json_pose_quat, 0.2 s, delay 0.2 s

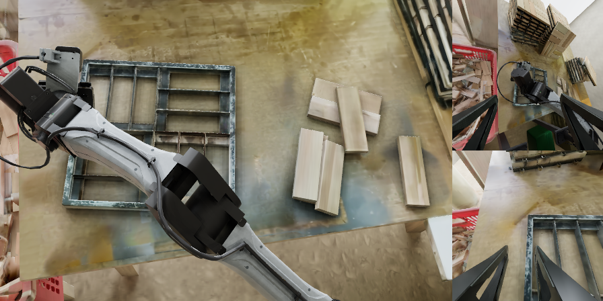R 465 220 47, 76 3 -65, 0 -100 -6, 43. L 279 309 353, 70 -35 -62, 1 -87 50, 98. Camera -2 4 852, 38 -9 -92, -3 -100 8
{"right": {"position": [0.465, 0.220, 0.047], "rotation": [0.024, -0.907, 0.014, -0.420], "gripper": 0.043}, "left": {"position": [0.279, 0.309, 0.353], "rotation": [0.236, 0.894, 0.102, 0.367], "gripper": 0.098}}

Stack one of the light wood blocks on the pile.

{"right": {"position": [0.436, 0.188, 0.101], "rotation": [-0.006, -0.933, -0.001, -0.360], "gripper": 0.085}, "left": {"rotation": [0.236, 0.894, 0.101, 0.368]}}
